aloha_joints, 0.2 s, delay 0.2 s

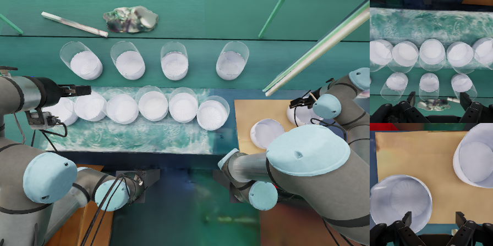R joints 39 -86 118 -123 -89 -50, 404 -579 131, 3 -1 -100, 0 100 -1, 88. L joints 73 -127 112 -102 -82 -15, 368 368 429, 48 0 -88, 0 100 0, 88. Camera 140 8 910, 23 0 -97, 0 -100 0
[1.268, -2.216, 1.958, -1.787, -1.429, -0.268, 1.00, 0.687, -1.498, 2.054, -2.150, -1.553, -0.876, 1.00]

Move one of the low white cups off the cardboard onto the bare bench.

[1.268, -2.216, 1.958, -1.787, -1.429, -0.268, 1.00, 0.681, -1.459, 2.063, -2.178, -1.570, -0.883, 1.00]
